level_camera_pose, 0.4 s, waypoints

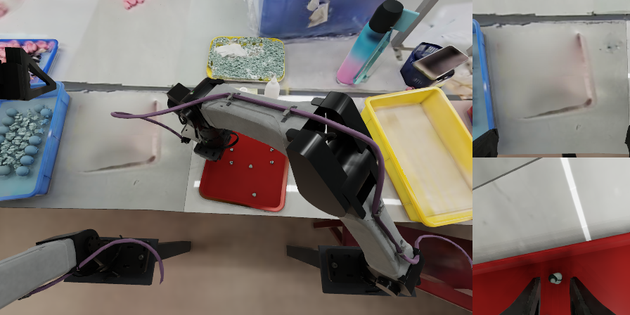R -65 556 231, 0 100 0, 41 0 91, 21. L -358 262 232, -1 88 47, 100 2 -3, 90. Camera 577, -1 93 36, 100 1 0
R484639308500600500541500591021 L411566308499588547600502497090

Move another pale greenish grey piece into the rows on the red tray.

R484640308500600500541500591022
